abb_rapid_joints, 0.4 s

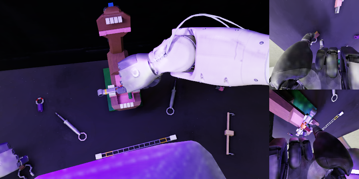R joints 125 -20 -51 88 -111 -26 26, 465 -18 193, 30 7 -95, -7 -99 -10, 20, tips -46 -77 193, -44 -107 197, -27 -77 97, -7 -80 92, 12 -87 82. L joints 128 -42 -109 100 -142 -51 -24, 312 388 42, 21 16 -96, 60 -80 0, 29, tips -48 73 189, -45 115 195, -27 81 96, -7 82 90, 12 88 79. Camera 173 13 798, 42 -6 -91, -13 -99 0
T_ROB_R: MoveAbsJ [125.3,-20.5,-51.3,87.5,-110.8,-26.1,25.8], vmax, fine, tool0;
T_ROB_R: g_MoveTo 19.8;
T_ROB_R: Set_thumb [-46.4,-77.4,193.3];
T_ROB_R: Set_index [-43.6,-107.0,197.3];
T_ROB_R: Set_middle [-27.4,-77.1,97.1];
T_ROB_R: Set_ring [-7.2,-79.7,92.2];
T_ROB_R: Set_little [11.9,-86.8,81.8];
T_ROB_L: MoveAbsJ [128.4,-41.7,-109.1,100.2,-142.1,-50.6,-23.7], vmax, fine, tool0;
T_ROB_L: g_MoveTo 29.1;
T_ROB_L: Set_thumb [-47.5,72.5,189.1];
T_ROB_L: Set_index [-45.4,114.8,194.6];
T_ROB_L: Set_middle [-26.7,80.8,96.2];
T_ROB_L: Set_ring [-7.1,82.0,89.5];
T_ROB_L: Set_little [12.1,88.2,79.0];

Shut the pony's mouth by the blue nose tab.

T_ROB_R: MoveAbsJ [124.4,-22.3,-52.5,84.0,-100.9,-25.3,27.8], vmax, fine, tool0;
T_ROB_R: g_MoveTo 22.4;
T_ROB_R: Set_thumb [-46.0,-78.1,193.1];
T_ROB_R: Set_index [-43.4,-106.3,197.0];
T_ROB_L: g_MoveTo 31.5;
T_ROB_L: Set_thumb [-47.6,72.9,189.0];
T_ROB_L: Set_index [-45.1,114.1,194.4];
T_ROB_L: Set_middle [-26.6,80.8,96.3];
